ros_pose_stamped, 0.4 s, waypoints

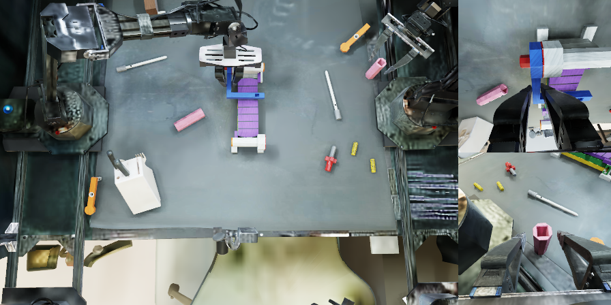R 125 -373 71, -61 62 -50, 71 71 0, 47. L 77 32 72, -25 1 -97, -3 -100 0, 12. Camera -291 28 1039, 18 1 -98, -1 -100 -1
right_pose: {position: {x: 0.1251, y: -0.3731, z: 0.0706}, orientation: {x: -0.331, y: -0.799, z: -0.194, w: 0.463}}
right_gripper: {position: 0.0470}
left_pose: {position: {x: 0.0767, y: 0.0322, z: 0.0717}, orientation: {x: -0.992, y: 0.014, z: 0.127, w: 0.003}}
left_gripper: {position: 0.0115}

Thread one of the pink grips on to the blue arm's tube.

right_pose: {position: {x: 0.1242, y: -0.3709, z: 0.0707}, orientation: {x: -0.326, y: -0.803, z: -0.193, w: 0.461}}
right_gripper: {position: 0.0027}
left_pose: {position: {x: 0.0776, y: 0.0323, z: 0.0714}, orientation: {x: -0.992, y: 0.015, z: 0.127, w: 0.000}}
left_gripper: {position: 0.0000}
